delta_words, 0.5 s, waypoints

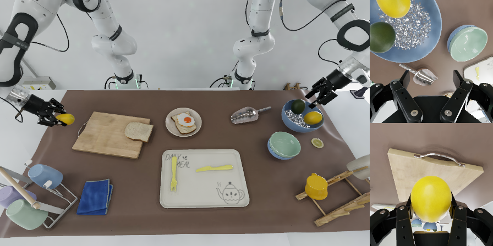R -555 674 503, 58 81 1, -7 4 100, 52. L 570 582 547, -40 92 -8, -32 -22 -92, 80. Camera 795, 1 81 59, 100 -1 0

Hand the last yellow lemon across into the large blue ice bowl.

R right 224 up 37 away 8 tipaway 3 ccw 1 tipright 11 close 39 L left 158 up 13 near 7 tipnear 19 cw 16 tipleft 12 close 1
